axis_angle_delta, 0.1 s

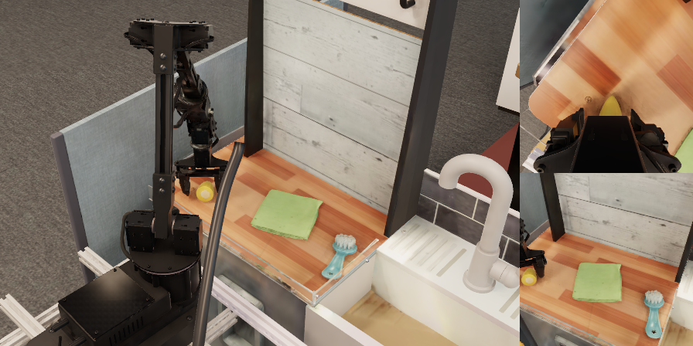R 214 180 19, -1 0 -100, 71 -71 0, 49. Camera -386 -577 778, 56 57 -60, 71 -70 0

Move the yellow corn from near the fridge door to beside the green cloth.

position: 0.1 -0.2 -0.2; rotation: -0.99 0.05 -0.16 0.6
